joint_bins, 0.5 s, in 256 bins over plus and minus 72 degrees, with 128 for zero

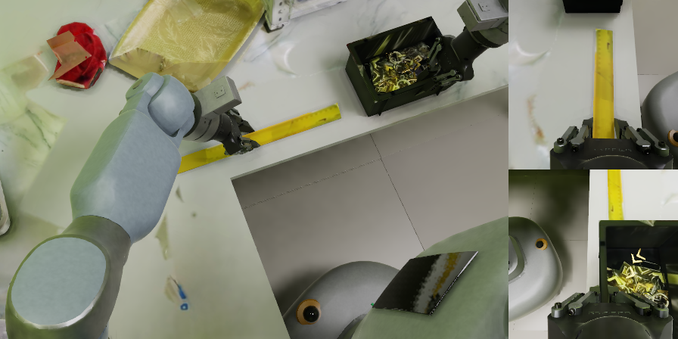R joints 14 -17 -76 112 31 -14 -45, 264 -405 64, 18 34 -92, 88 -47 0, 10. L joints 156 82 -92 -66 -46 8 50, 445 -140 12, -22 -44 -87, -88 47 -1, 31. Camera 190 147 978, 21 -23 -95, -75 -66 0

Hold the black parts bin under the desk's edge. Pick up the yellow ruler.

128 128 128 128 128 128 129 111 128 128 128 129 128 128 129 136
